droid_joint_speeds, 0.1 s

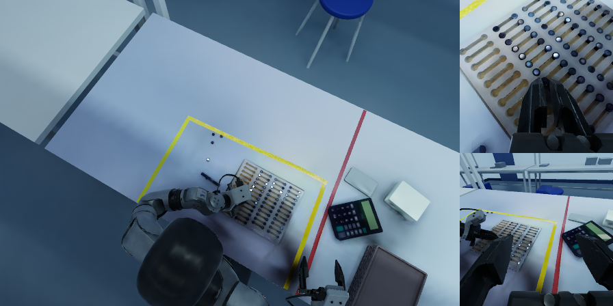R joints 15 -16 -71 -39 24 49 81, 168 -276 197, 88 40 -25, 39 -92 -7, 80. L joints -29 30 -43 -24 -55 60 32, 246 -18 18, 51 -47 -72, -67 -74 1, 9. Camera 104 -38 964, 26 15 -95, 50 -87 0

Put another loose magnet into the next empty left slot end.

[0.00, 0.00, 0.00, 0.00, 0.00, 0.00, 0.00, 0.00, 0.02, 0.00, -0.01, -0.03, 0.00, 0.01, 0.03, 0.94]
